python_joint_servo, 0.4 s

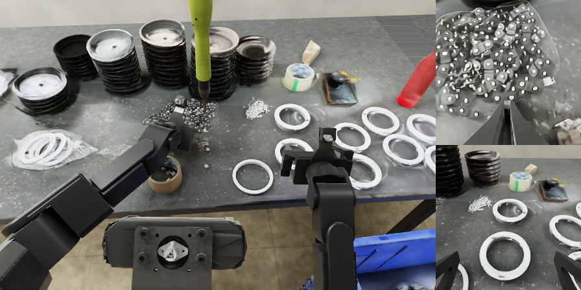R joints -4 6 -2 -120 -5 -1 53, 449 -231 132, 94 -1 -33, 0 -100 3, 99. L joints 41 -17 -52 76 40 21 -44, 597 78 13, 71 -25 -66, -34 -94 0, 6. Camera 22 -28 665, 63 1 -78, 3 -100 0
right.servo_j([-0.065, 0.108, -0.039, -2.096, -0.081, -0.010, 0.930])
right.gripper.move(0.099)
left.servo_j([0.722, -0.300, -0.915, 1.321, 0.703, 0.367, -0.770])
left.gripper.move(0.006)

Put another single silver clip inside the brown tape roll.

left.servo_j([0.730, -0.303, -0.911, 1.330, 0.706, 0.377, -0.791])
left.gripper.move(0.004)
